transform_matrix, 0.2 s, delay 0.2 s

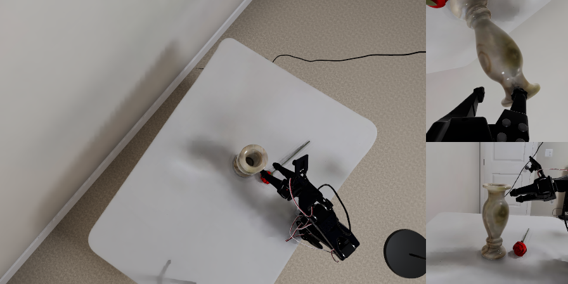R 195 -13 171, 91 -12 -40, 32 82 48, 35. Camera 261 136 975, 12 -12 -99, -74 -68 0
matrix: -0.265 0.319 0.910 0.195 0.563 0.817 -0.123 -0.013 -0.783 0.480 -0.396 0.171; gripper: 0.035

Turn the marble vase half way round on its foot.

matrix: -0.281 0.488 0.826 0.202 0.771 0.628 -0.108 -0.013 -0.571 0.606 -0.553 0.194; gripper: 0.032
